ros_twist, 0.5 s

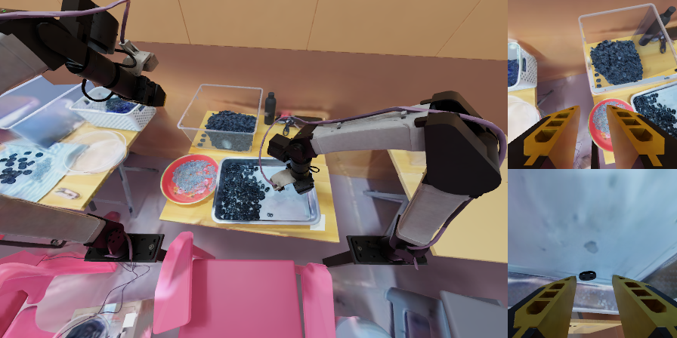R 223 -161 21, 10 -19 -98, 94 33 4, 48. L 357 297 272, 57 -16 -81, -28 -96 0, 35. Camera -81 4 558, 56 0 -83, 1 -100 0

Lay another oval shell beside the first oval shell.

right_twist: {linear: {x: 0.003, y: 0.004, z: -0.012}, angular: {x: 0.01, y: -0.01, z: 0.00}}
right_gripper: {position: 0.048}
left_twist: {linear: {x: 0.000, y: 0.000, z: 0.000}, angular: {x: 0.00, y: 0.00, z: 0.00}}
left_gripper: {position: 0.035}
